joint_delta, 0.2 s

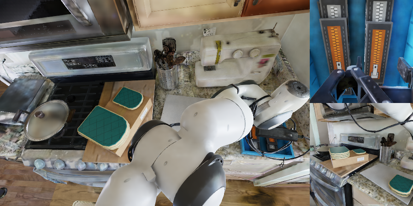R joints -34 48 -19 -82 23 130 -53, 492 -549 58, 7 0 -100, 13 99 1, 60. Camera 142 -205 847, 53 16 -83, 7 -99 -15

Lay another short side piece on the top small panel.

R492522513499517535493501
